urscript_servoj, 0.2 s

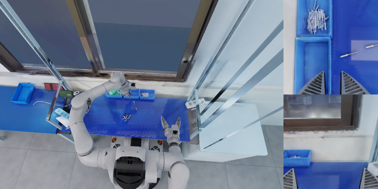R joints -144 4 8 -166 5 -25 7, 349 -255 196, 92 1 -39, 0 -100 -2, 119. L joints -7 34 87 -86 -12 49 -66, 579 77 88, 7 -18 -98, -100 -1 -7, 28. Camera -99 -42 1415, 46 1 -89, 5 -100 1
servoj([-2.5176, 0.0772, 0.1423, -2.8932, 0.0858, -0.4302, 0.1238]) # right
rq_move(2) # right
servoj([-0.1238, 0.5875, 1.5157, -1.4973, -0.2031, 0.8612, -1.1475]) # left
rq_move(196) # left

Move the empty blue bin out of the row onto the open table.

servoj([-0.1438, 0.5184, 1.5509, -1.4057, -0.2346, 0.8388, -1.1246]) # left
rq_move(195) # left
